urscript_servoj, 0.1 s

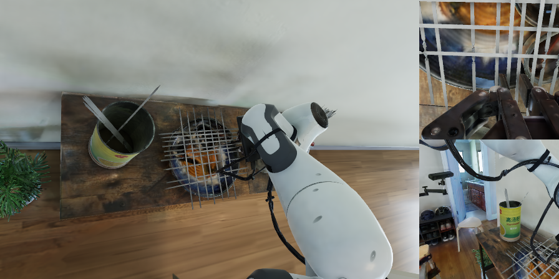R joints -6 43 -27 -95 25 132 41, 592 -331 72, -1 1 -100, 100 7 -1, 19. Camera 447 197 769, 20 -51 -84, -12 -86 49
servoj([-0.1051, 0.7487, -0.4743, -1.6591, 0.4449, 2.3021, 0.7191])
rq_move(199)

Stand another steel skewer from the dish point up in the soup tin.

servoj([-0.1084, 0.7500, -0.4700, -1.6674, 0.4482, 2.3117, 0.7071])
rq_move(201)
